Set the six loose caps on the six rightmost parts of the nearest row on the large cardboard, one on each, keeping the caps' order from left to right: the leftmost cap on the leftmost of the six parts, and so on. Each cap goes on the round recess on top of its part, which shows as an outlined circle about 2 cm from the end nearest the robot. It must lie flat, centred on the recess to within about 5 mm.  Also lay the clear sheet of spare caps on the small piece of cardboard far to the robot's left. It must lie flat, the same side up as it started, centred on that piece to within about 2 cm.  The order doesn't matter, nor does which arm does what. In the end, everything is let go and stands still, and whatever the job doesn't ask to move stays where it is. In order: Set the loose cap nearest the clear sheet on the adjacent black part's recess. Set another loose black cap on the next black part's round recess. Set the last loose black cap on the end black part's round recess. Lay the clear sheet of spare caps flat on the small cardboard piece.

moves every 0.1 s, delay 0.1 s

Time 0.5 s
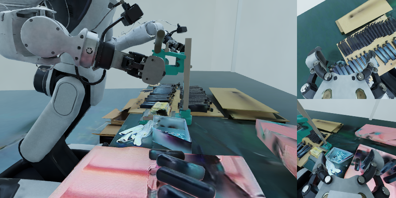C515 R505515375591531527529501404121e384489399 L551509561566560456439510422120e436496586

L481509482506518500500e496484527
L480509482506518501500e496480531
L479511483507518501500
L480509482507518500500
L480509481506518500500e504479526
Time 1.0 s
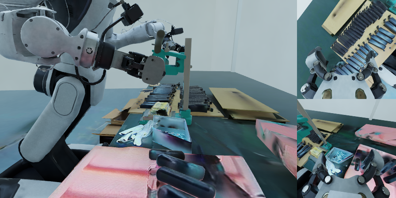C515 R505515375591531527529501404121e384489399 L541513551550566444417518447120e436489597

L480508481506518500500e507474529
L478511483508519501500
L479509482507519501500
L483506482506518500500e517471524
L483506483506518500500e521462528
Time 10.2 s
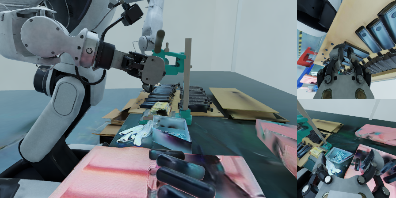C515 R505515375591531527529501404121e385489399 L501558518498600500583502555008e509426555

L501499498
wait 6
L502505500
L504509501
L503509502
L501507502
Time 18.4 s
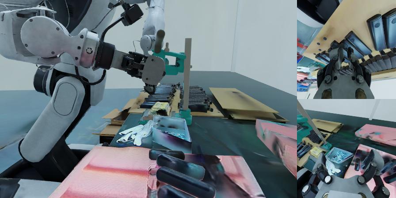C515 R505515375591531527529501404121e385489399 L503558509498600500570501572008e509430553

L500509501
L500507501
L500503500
hold
L500501501500501500514
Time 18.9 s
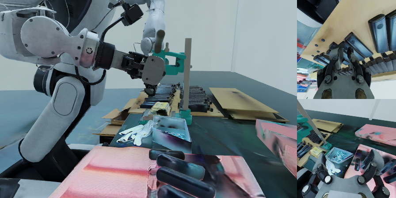C515 R505515375591531527529501404121e385489399 L504560509498600500569502572008e509433553

L500501501500501500511
L500501501500501499507
hold
hold
hold
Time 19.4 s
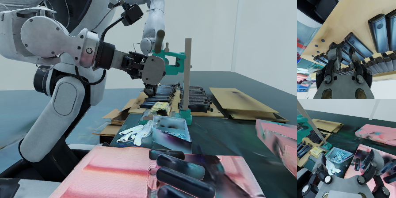C515 R505515375591531527529501404121e385489399 L504561509499600500570501571018e509433553

L500497500
L500494500
L490493494500496500500
L480493487500492500500
L483496488499495501500
L484498489499496501500
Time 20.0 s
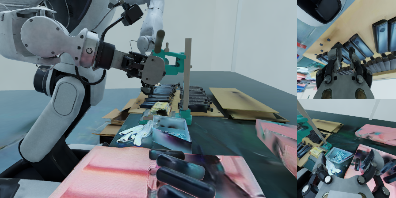C515 R505515375591531527529501404121e385489399 L498558506498600500565501576018e509434553

L484499489500494500500
L482500487499495500500
L489500492
L491500494499497501500e500500493
L492499494500496500500e500499491
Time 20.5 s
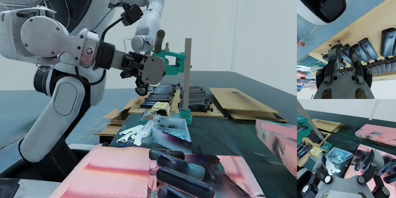C515 R505515375591531527529501404121e385489399 L492558503498600500559501581018e509437552

L493499495500497499500
L493500495500497500500
L494500495
L495500495499496500500e500497492
L495500495499494500500e500497491
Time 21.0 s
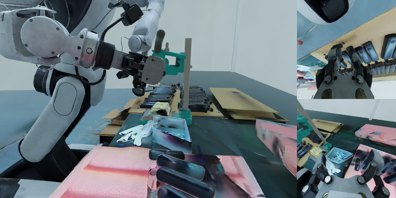C515 R505515375591531527529501404121e385489399 L488558500498600499553502585018e509438550

L496499497500495499500
L498499498500497499500
L498500498
hold
Le500497497
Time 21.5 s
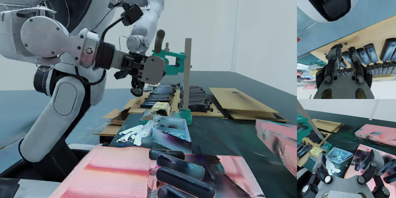C515 R505515375591531527529501404121e385489399 L487558499498600499549501587018e509438548

Le500497497
L502499500
hold
hold
hold
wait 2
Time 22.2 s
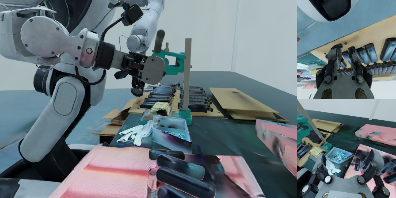C515 R505515375591531527529501404121e385489399 L487558499499600499549501587018e509438547

L499509499
L499517499
L499519501
L499517501e498505486
L500511500e498500485
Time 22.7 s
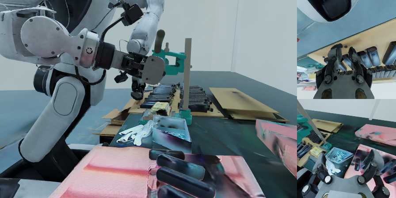C515 R505515375591531527529501404121e385489399 L487565499498600499548502587018e509441546

L502506501
L502503500
hold
L500501500500500500482
L500501500500500500482
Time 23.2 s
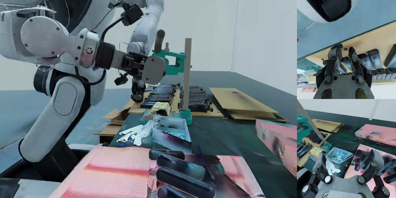C515 R505515375591531527529501404121e385489399 L487566499498600499549502587008e508441542

L500501500501500500493
L500501500500500500493
L500501500500500500493
L500497500
L500494500
L500488500
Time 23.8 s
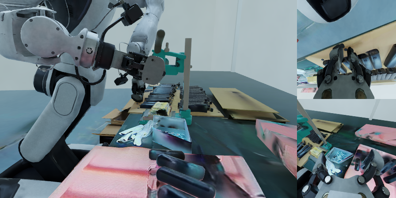C515 R505515375591531527529501404121e385489399 L487565499498600500549501587008e508439542

L501484499e501481497
L506483499e501477496
L513484501
L516489503
L515494502
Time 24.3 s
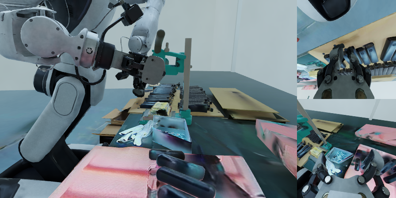C515 R505515375591531527529501404121e385489399 L490558500498600499549501587008e509433542

L513496502
L511497502
L510499502
L509499501
L507499501
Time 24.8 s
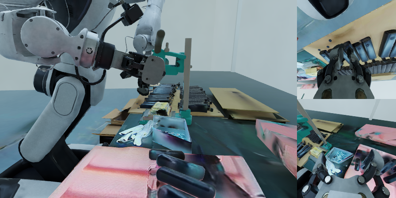C515 R505515375591531527529501404121e385489399 L495557500498600500549501587008e509430543

L507499501
L507499501
L506499501
L503499501
hold
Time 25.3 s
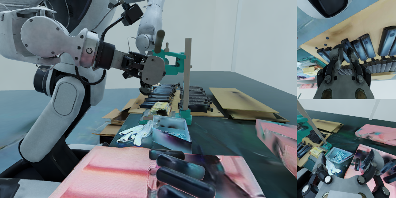C515 R505515375591531527529501404121e385489399 L498557501499600499549501587008e509430543

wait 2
L501504501
L501509501
L500509501
L499506500
L499503500
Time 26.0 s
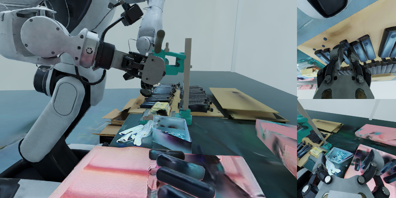C515 R505515375591531527529501404121e385489399 L498560501499600500549501587008e509431543

hold
L499501499500500500514
L499501499500500500511
L500500499500500500507
hold
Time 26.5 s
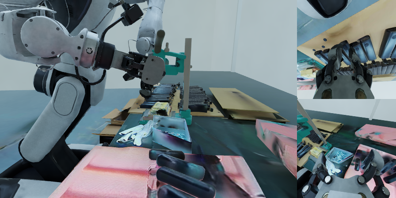C515 R505515375591531527529501404121e385489399 L498560501499600499549501587018e509432543

hold
hold
L500497500
L500494500
L491493492
L483493484
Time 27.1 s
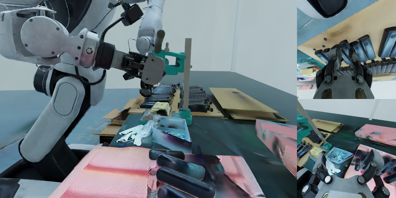C515 R505515375591531527529501404121e385489399 L498559501499600500548500588018e509431542

L486496487
L487499489
L487500489
L484500486
L491500492
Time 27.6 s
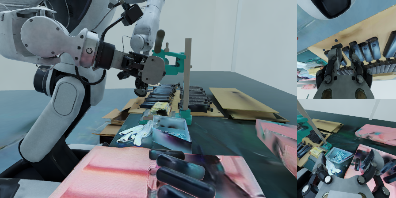C515 R505515375591531527529501404121e385489399 L491558494499600500549501587018e508432539

L493500494e498497490
L493500494e497497488
L495500494
L496501496
L496500496
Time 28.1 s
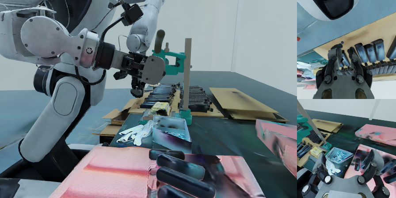C515 R505515375591531527529501404121e385489399 L488558492499600500549501587018e507432535

L495500495
L494500495
L494500495e498498492
L497500497e498497493
hold
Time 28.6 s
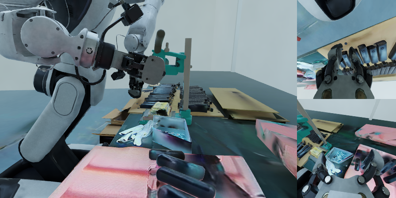C515 R505515375591531527529501404121e385489399 L485558490498600500549501587018e507433533

hold
hold
hold
L501509500
L501518499
L498519500
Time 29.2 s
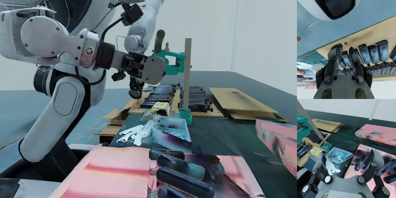C515 R505515375591531527529501404121e385489399 L486561489499600499549501587018e506434532

L498516501
L499511501
L499507501
L499503500
L499502500
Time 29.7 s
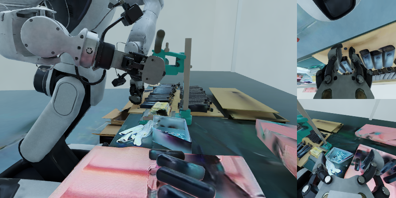C515 R505515375591531527529501404121e385489399 L486566490499600500549501587018e506439530

L499501500500500500482
L499501500500500500482
L499501501500500500493
L499501501500500500493
L499500501500500500493
L499497501
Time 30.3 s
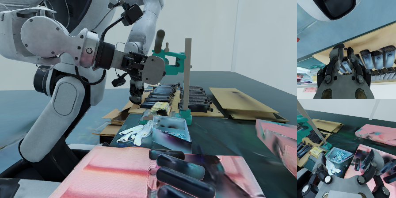C515 R505515375591531527529501404121e385489399 L486566489499600499549501587008e506439530

L499494501
L500488499
L501483498
L509482499500502500493
L516483501500504500493
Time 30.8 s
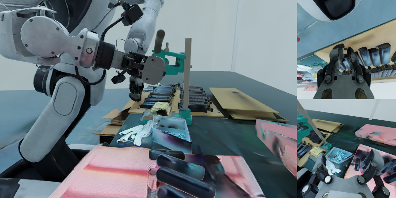C515 R505515375591531527529501404121e385489399 L486561490498600500550501587008e506435532

L522489501499504500493e502486508
L520494503500503500493e502492508
L517497503500502500493
L510498501
L509499502
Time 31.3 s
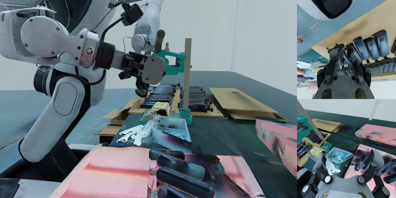C515 R505515375591531527529501404121e385489399 L494558491498600500555502584008e507430534

L509499501500502500493
L510499501
L509499501500502499493
L505499501
L505499500500502500493e501500504
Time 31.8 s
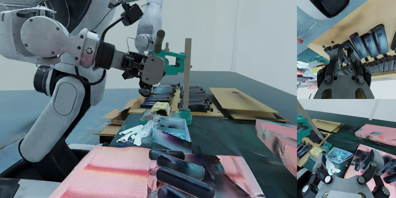C515 R505515375591531527529501404121e385489399 L498557492498600500557501582008e507429534

L506499500500503500493e501500504
L506499499
L502499499
hold
hold
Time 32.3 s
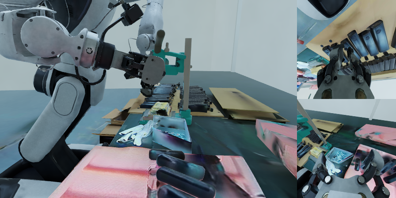C515 R505515375591531527529501404121e385489399 L500557492498600500559501580008e507429534

hold
L502504500
L502509501
L501509501
L499507500
L500503499
hold
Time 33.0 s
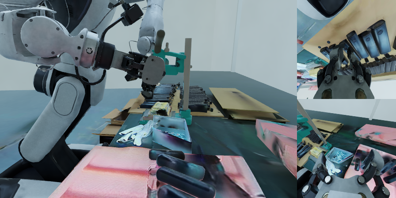C515 R505515375591531527529501404121e385489399 L500560492498600500559501581008e507431534

L499500499500501500514
L499500500500501500507
hold
hold
hold
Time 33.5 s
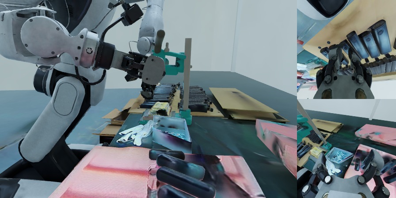C515 R505515375591531527529501404121e385489399 L500560492498600500560501580015e507431534

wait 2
L500497500
L500494500
L491494494500502500500
L483494489500503500500
L486496491e500504501
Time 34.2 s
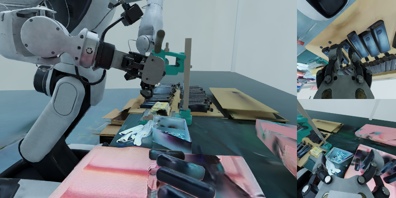C515 R505515375591531527529501404121e385489399 L497558491498600500562501579015e507430533

L488498492499503500500e501506502
L486500492
L484500491499503501500
L491500494
L493500495
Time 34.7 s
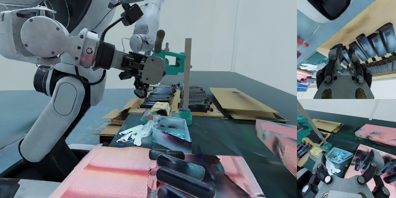C515 R505515375591531527529501404121e385489399 L492558488498600500565501576015e506432532

L492500495500502500500
L491500494
L493500495500502500500
L495500496e501505502
L495500496500502500500e501506502
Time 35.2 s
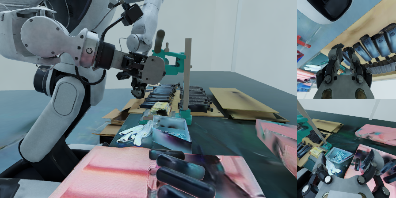C515 R505515375591531527529501404121e385489399 L489558486499600500568500574015e506432530

L492500496500503501500
L494500496
L496500497
L498500498
hold
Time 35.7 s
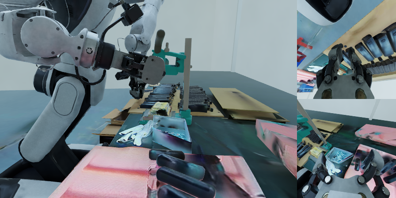C515 R505515375591531527529501404121e385489399 L487558485498600500570501572015e506434530

hold
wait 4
L500509500
L500518499
L499519500
L500516501
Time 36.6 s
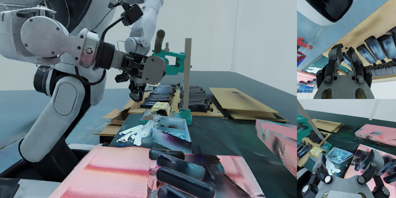C515 R505515375591531527529501404121e385489399 L487563484498600500569501572015e505437529

L503509499e500511503
L506504496e501508504
L505502495
L505501496
L502502498
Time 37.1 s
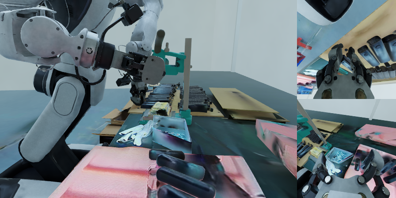C515 R505515375591531527529501404121e385489399 L489565483498600500569501572015e505441529

L501503499
L500502500
Le501504504
L500501501500501500485e501503505
L500501501499500500485
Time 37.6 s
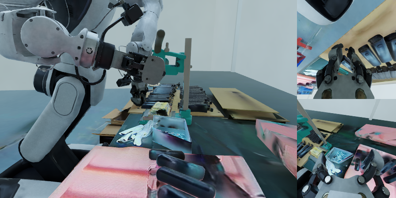C515 R505515375591531527529501404121e385489399 L489566482498600500570501571008e505442529

L501501502500500500493
L501501502500500500493
L501501502500500500493
L500498502
L499495503
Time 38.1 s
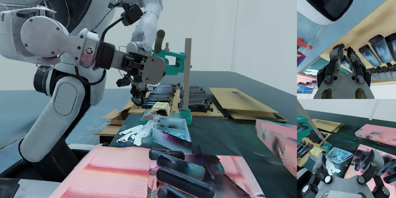C515 R505515375591531527529501404121e385489399 L489566483498600500570502572008e505442530

L498488503
L497483502
L504480498499494500493
L511479495500489500493
L515485493499489499493
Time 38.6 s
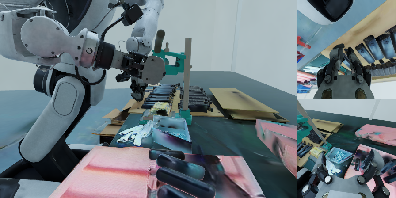C515 R505515375591531527529501404121e385489399 L489560484498600501565501576008e506439533

L512492493499492499493
L509497495499494500493
L506498495499495500493
L505498497499496500493e499493495
L505498496499494500493e499493495
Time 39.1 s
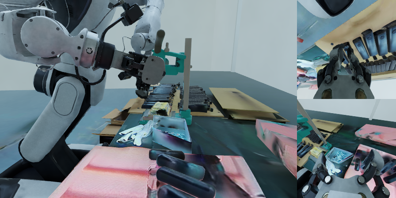C515 R505515375591531527529501404121e385489399 L494557482497600500554502584008e507438535

L509498497500492499493
L509499497500491499493
L504499497499495500493
L500499497e500497498
L499499497e499496497
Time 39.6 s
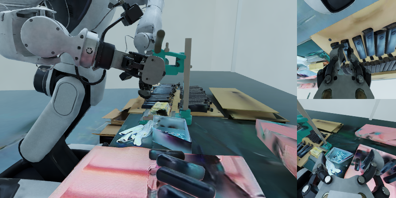C515 R505515375591531527529501404121e385489399 L496557482498600500545501589008e507437535

L501499499
hold
L501499498
L500499498
hold
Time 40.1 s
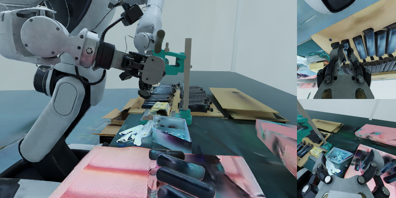C515 R505515375591531527529501404121e385489399 L497556481499600499545501589008e507437534

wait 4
L502506500
L504512500
L502512502
L500509502
L499505502
L499502502e499498496
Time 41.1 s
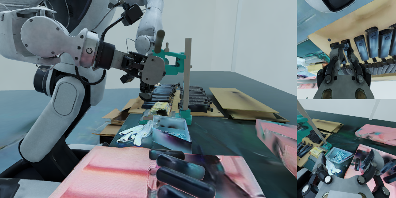C515 R505515375591531527529501404121e385489399 L498560481499600499545502589008e506439533

L499501502501500500514e499497496
L501501502501500500511
L501501502500500500508
L501501502
L500501502
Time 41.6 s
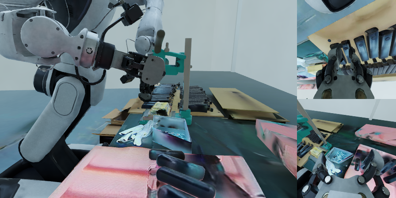C515 R505515375591531527529501404121e385489399 L498560481498600499545502589018e506438532

hold
L500497501
L500494500
L493493492500495500500
L485493485500491500500
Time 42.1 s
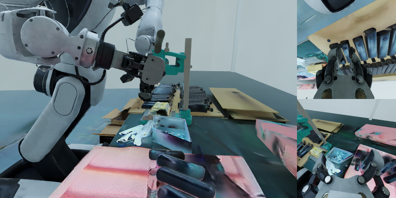C515 R505515375591531527529501404121e385489399 L498559481499600500544501590018e506438532

L486496488499495501500e497500491
L487499489499496501500e496499489
L492500490500494499500
L489500489500494499500
L492499492
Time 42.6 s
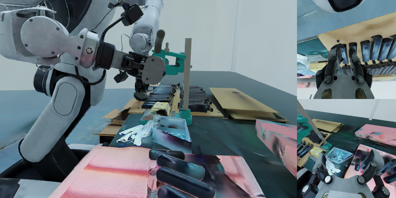C515 R505515375591531527529501404121e385489399 L492558476499600499532501595018e505439530

L493500493500497501500e497497490
L494500493500495501500e496495489
L497500494500496499500
L497500495500496499500
L496500496
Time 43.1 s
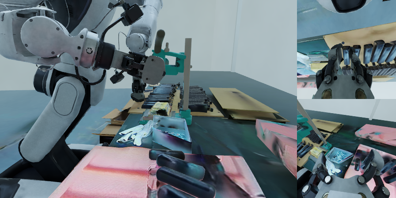C515 R505515375591531527529501404121e385489399 L489558473499600500524501597018e504440526

L495499494499496500500e498498494
L495499494499493500500e498499494
L497500496500495499500
L498500498
L498500498
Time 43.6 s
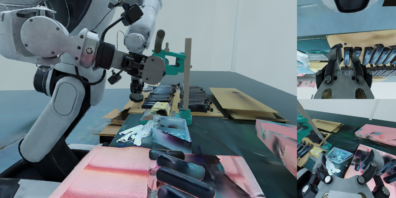C515 R505515375591531527529501404121e385489399 L487558471499600499517501599018e503440525

L499499498
hold
hold
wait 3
L500509500
L500518500
